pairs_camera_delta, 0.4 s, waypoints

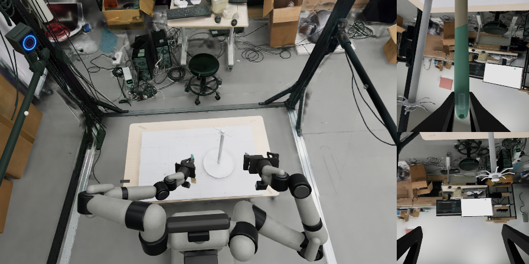R 241 94 962, -3 -39 92, -100 4 -1, 88. L -34 144 1197, 35 -49 80, -94 -17 30, 15. Camera 1449, -2 -49 -87

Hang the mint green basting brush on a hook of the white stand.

L: position x=+90 y=-55 z=-45 rotation rx=+17.8 ry=+5.3 rz=+12.5 grip=-15
